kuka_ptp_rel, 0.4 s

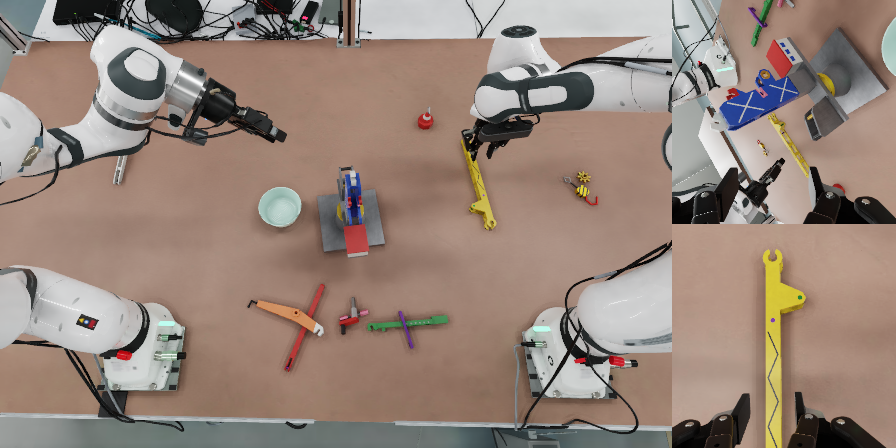R joints -3 20 22 -121 -6 125 -165, 477 -359 96, -25 -4 -97, -15 99 0, 42. L joints -19 -14 -6 -139 -65 119 -134, 373 162 335, -15 -78 -61, 49 47 -73, 62. Camera -124 9 1060, 38 3 -93, 2 -100 -3

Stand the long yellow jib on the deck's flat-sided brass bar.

R: PTP_REL {A1 -0.11, A2 0.12, A3 0.19, A4 -0.03, A5 -0.09, A6 0.10, A7 0.11}
R: GRIP(42.0)
L: GRIP(62.1)
